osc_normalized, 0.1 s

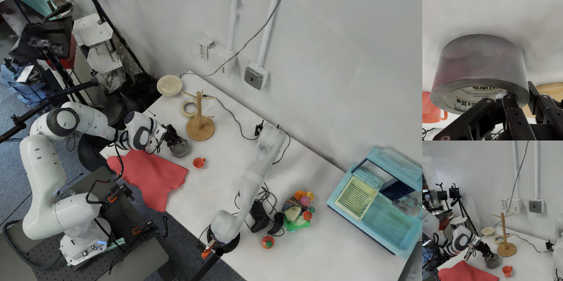R 595 166 40, 51 -34 -79, 56 83 0, 19. Camera 256 -511 1484, 29 35 -89, 77 -64 1

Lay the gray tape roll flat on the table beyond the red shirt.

[0.000, 0.000, 0.000, 0.000, 0.000, 0.000, 0.89]
